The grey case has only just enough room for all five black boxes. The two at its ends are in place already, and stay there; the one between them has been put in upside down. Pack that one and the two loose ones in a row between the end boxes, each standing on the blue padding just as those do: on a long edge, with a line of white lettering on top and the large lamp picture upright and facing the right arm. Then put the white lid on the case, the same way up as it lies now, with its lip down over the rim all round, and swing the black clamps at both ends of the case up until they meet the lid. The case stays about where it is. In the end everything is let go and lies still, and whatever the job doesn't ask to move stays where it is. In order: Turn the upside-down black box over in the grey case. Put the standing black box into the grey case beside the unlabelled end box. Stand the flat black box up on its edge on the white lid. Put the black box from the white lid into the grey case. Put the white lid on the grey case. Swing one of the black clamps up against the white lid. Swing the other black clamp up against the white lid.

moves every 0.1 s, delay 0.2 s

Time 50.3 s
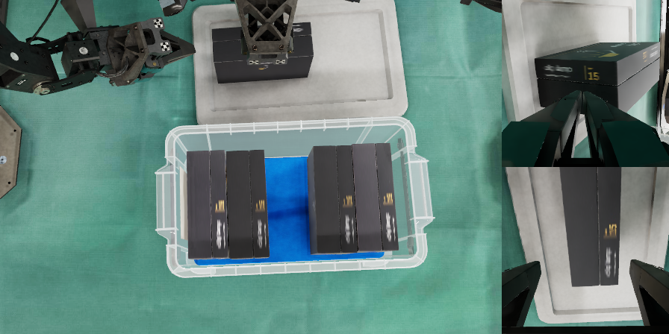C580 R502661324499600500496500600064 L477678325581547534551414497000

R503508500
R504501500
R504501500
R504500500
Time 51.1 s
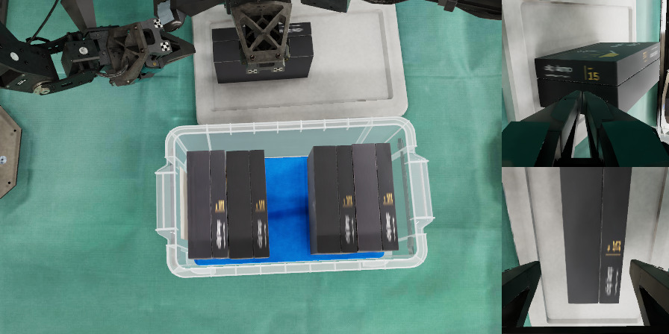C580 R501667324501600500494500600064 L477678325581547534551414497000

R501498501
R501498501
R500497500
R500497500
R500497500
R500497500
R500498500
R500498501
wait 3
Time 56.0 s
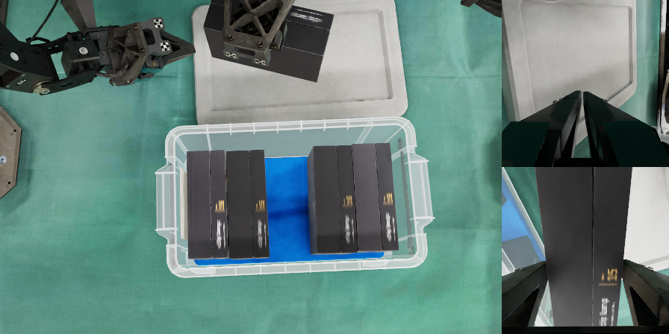C580 R503640315504600499534499594052 L476678325580549534553415497005

R514483431501547502490 L506491500488503533520
R514491431501547502490 L505490500487503537507
R514492433501547502490 L506488497485503537500
R512497441500540502490 L506490497485503538500
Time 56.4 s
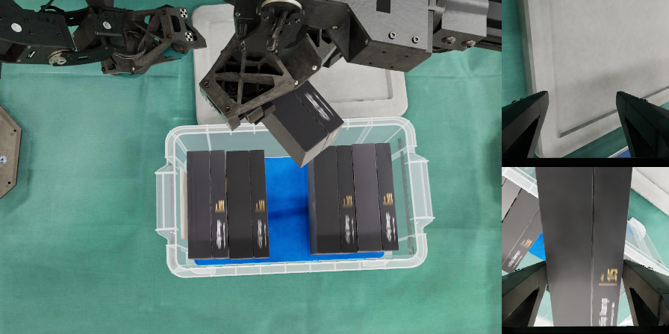C580 R506633291502600499583498556052 L476678325559577525578438504049

R511502450500534501490 L505491497485503539500
R508517471500521501490 L505504497487502533500
R505530485500510501490 L504516498489502528500
R503534496501503501490 L503527499494502516500
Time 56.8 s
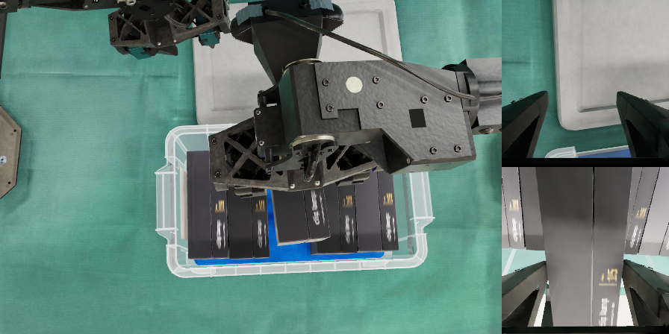C580 R509635271502600499600498509052 L477675325518598507598481509050

R502532501 L503532500498501507500
R502517501 L504521500
R502504501 L503509499
R501496501 L501502499
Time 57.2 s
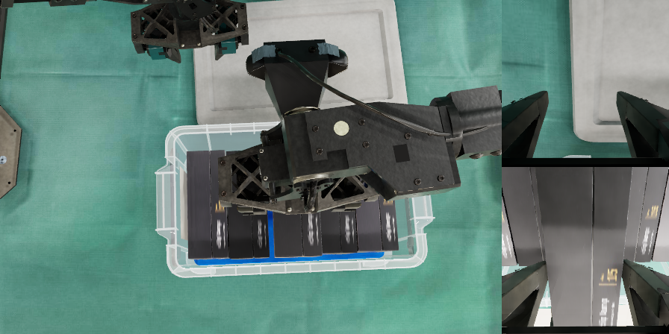C580 R510648268502600499600498503052 L478684325500600499600500508050

R501493501 L500501498
R501493501
R501495500
R501497500
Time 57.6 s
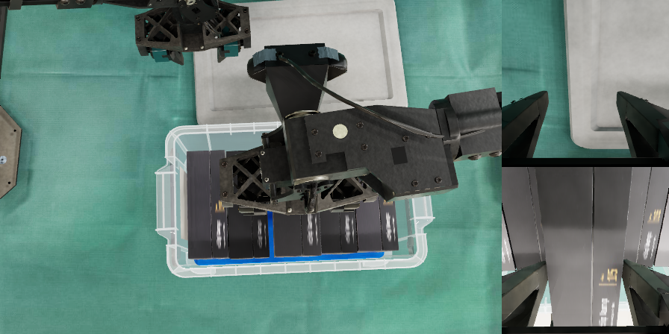C580 R510649269502600500600498503052 L479686324500600500600500507050

hold
hold
hold
hold
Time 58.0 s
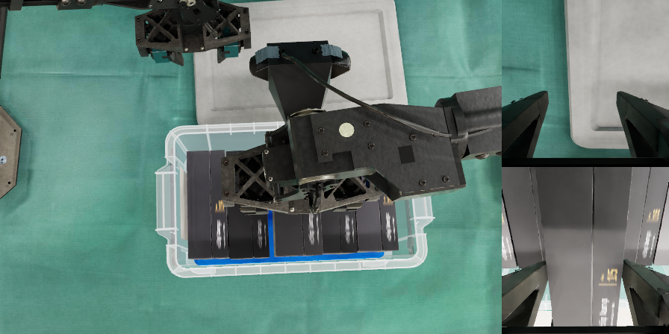C580 R510648269501600500600499503052 L478686324499600500600501507050

hold
R499503502
R499505505
R500510504
R499512504
R499515503
R500518503
R500514503
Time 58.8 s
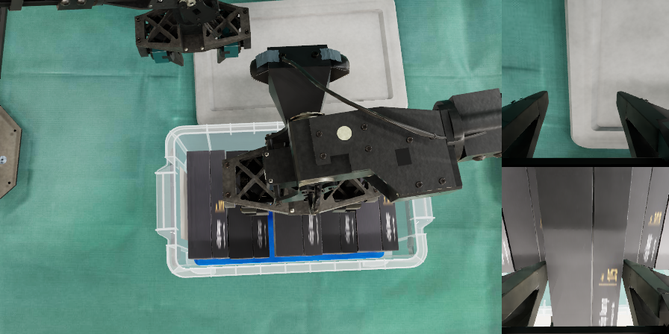C580 R510650269501600500600499503052 L478686324499600499600501507050

R499508503
R499504503
R499503503
R499503503
